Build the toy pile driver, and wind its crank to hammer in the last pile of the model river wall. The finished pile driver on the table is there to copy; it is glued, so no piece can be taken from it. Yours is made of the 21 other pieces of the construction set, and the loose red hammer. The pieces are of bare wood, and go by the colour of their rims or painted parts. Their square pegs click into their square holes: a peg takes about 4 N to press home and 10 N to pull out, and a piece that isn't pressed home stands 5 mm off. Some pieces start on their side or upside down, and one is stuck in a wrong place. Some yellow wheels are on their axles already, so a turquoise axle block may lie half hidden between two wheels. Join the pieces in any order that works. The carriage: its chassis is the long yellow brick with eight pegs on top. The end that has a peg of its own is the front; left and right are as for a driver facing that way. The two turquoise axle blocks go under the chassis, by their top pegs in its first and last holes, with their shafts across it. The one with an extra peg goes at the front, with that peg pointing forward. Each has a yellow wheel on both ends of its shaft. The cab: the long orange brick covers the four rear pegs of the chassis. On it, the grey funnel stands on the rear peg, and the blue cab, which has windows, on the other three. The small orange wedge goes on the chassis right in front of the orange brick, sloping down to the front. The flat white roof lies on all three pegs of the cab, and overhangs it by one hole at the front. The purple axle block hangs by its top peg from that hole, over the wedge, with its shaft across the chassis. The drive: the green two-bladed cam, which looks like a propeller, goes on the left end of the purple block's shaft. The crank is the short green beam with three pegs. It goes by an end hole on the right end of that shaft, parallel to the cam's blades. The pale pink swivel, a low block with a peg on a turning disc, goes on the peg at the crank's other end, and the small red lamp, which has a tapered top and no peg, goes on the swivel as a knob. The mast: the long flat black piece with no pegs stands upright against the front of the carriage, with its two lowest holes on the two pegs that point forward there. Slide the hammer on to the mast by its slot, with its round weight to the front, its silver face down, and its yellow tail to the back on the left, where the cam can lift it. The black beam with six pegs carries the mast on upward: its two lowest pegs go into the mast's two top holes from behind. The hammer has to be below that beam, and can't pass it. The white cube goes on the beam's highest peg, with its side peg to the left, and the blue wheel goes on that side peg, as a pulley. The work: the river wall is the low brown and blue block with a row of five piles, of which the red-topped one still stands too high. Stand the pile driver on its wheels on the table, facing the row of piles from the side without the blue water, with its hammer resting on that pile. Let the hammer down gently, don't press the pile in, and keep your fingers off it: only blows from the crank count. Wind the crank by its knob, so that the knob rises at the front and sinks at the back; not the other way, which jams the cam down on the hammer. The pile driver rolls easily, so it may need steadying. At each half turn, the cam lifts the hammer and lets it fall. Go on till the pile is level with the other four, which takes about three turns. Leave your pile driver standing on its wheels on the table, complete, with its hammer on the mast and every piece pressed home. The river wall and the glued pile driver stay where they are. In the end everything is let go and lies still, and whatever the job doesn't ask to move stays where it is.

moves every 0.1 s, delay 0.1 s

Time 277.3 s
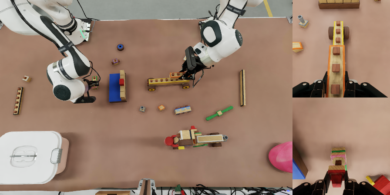C569 R404718364499584554400502495031e362582408 L540703364446584496496502600032e608565440

R498503496
R497502496
R497501497
R498501499
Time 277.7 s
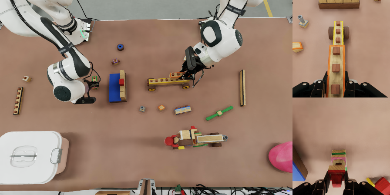C569 R403719363499584554400502495031e362583408 L540703364446584496496502600032e608565440

R499501500
R499501501
R500502501
R500502501
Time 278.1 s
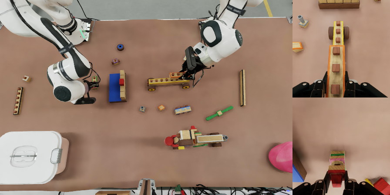C569 R403719362498585553400501494031e362583407 L540703364446584496496502600032e608565440

R500503501
R500504501
R500505501
R500505501
R500505501
R500505501
R500505501
R500505501
R500505501
R500505501
R500505501
R500505501
R500505501
R500505501
R500505501
R500505501
R500505501
R500502501
R500499501
R500495501
R500491501
R500487501
R500484501
R500484502
R500485503
R500486504
R499486505
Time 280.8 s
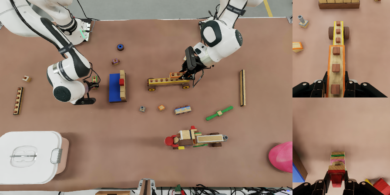C569 R403718362498585553400502494031e362583408 L540703364446584496496502600032e608565440

R499486505
R499486505
R500487505
R501491504
R502495504
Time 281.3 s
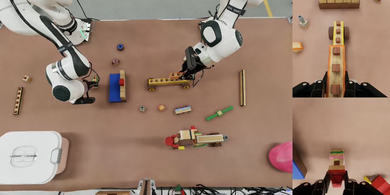C569 R403716362497585553400501494031e362582409 L540703364446584496496502600032e608565440

R502499504
R502502504
R502503504
R502502502
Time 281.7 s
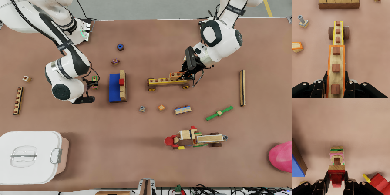C569 R403714363497584553400500493031e362581410 L540703364446584496496502600032e608565440

R502501500
R502501499
R501501498
R500501498
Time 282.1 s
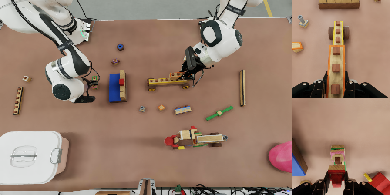C569 R403715363497584554400501494031e362581410 L540703364446584496496502600032e608565440

R500501498
R500501498
hold
hold
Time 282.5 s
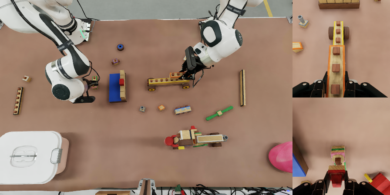C569 R403715363498584554400501494031e362581410 L540703364446584496496502600032e608565440

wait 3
R500495500
R500490500
R500493500
R500497499
R499500500500499499490
hold
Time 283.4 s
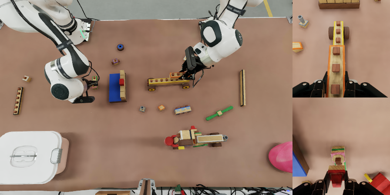C569 R403714362498585553400501495031e362581410 L540703364446584496496502600032e608565440

hold
hold
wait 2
R501504501
R500508502
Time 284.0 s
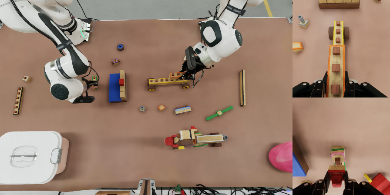C569 R403714362498585553400502495031e362581410 L540703364446584496496502600032e608565440

R500511502
R500512502
R500511500
R500509499
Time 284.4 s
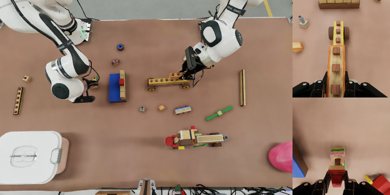C569 R403716363499585553400502494031e362581410 L540703364446584496496502600032e608565440

R500508498
R500507498
R500506497
R500506497
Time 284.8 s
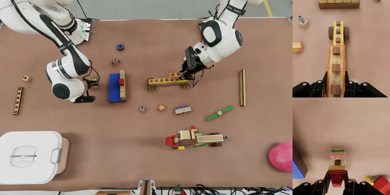C569 R403717364499585553400502495031e362581409 L540703364446584496496502600032e608565440

R499506497
R499505497
R499504497
R499503496
R499501496
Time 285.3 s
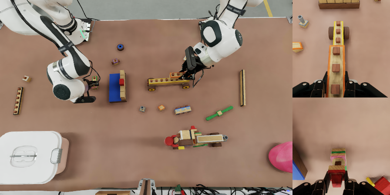C569 R403718364500585553400503495031e361582408 L540703364446584496496502600032e608565440

R498501497
R498501498
R497501499
R498501500
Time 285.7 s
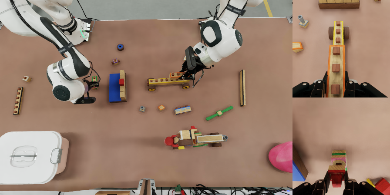C569 R403719363500585553400503495031e361583408 L540703364446584496496502600032e608565440

R498501501
R499502501
R500502501
R500503501
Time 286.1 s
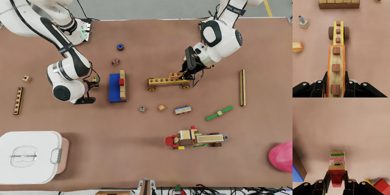C569 R403719363499585553400503494031e361583408 L540703364446584496496502600032e608565440

R500503501
R500504501
R500505501
R500505501
R500505501
R500505501
R500505501
R500505501
R501504500
hold
R501498499
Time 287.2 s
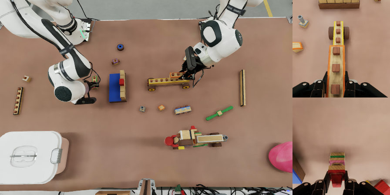C569 R403721363498584554400502494031e362584407 L540703364446584496496502600032e608565440

R501498499
R501498499
R501498499
R501498500
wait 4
R500502502
R499504503
R499507505501500501490
R499509505
R499509505
R499508505
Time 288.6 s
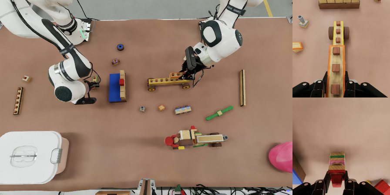C569 R403721363498585553400502494031e362584407 L540703364446584496496502600032e608565440

R499508505
R499508505
R499508505
R498506505
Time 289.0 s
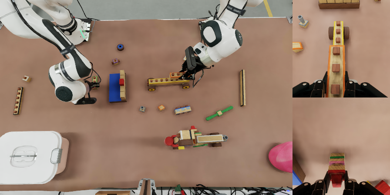C569 R403721363498584553400501494031e362584407 L540703364446584496496502600032e608565440

R499502501500500500490
R499500498499500500490
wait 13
R500500499
R501500499500500499490
R501500499500500499533
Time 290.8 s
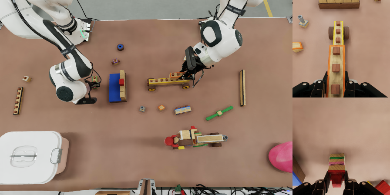C569 R403722364498584554400501494031e362584406 L540703364446584496496502600032e608565440

R501500499500500499533
R501500499500500499533
R500499499500500500525
R500496499500499500513
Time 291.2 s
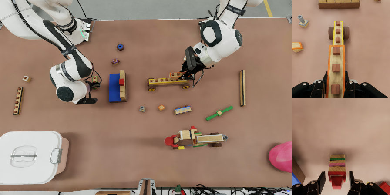C569 R404723364498584554400501494057e362584406 L540703364446584496496502600032e608565440

R499494498
R499494498
R499494498
R499494498
R499494500
